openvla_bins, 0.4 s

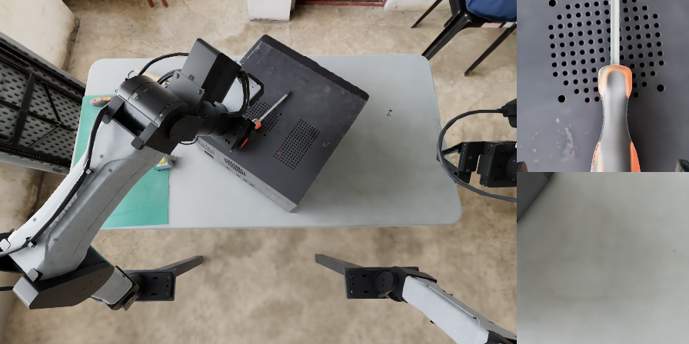R 387 -30 424, -2 -23 97, 100 -3 2, 98. L -46 -105 507, 31 -13 94, 76 63 -16, 64. Camera 711, 0 -26 -97

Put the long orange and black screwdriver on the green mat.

128 128 128 128 128 128 255 127 128 128 128 128 128 165
